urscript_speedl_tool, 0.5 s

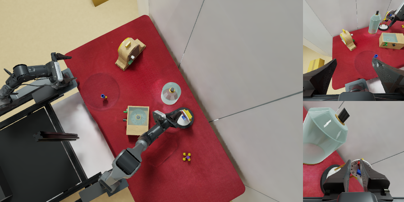R 139 1241 139, 76 16 63, 47 -81 -35, 23. L -397 1133 349, 77 57 29, 26 13 -96, 100. Camera 1397, 0 99 16, 100 0 0

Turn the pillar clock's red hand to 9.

speedl(in_tool([-0.020, -0.027, 0.006, 0.00, 0.01, -0.66]), a=5) # right
rq_move(193) # right
speedl(in_tool([0.000, 0.000, 0.000, 0.00, 0.00, 0.00]), a=5) # left
rq_move(0) # left
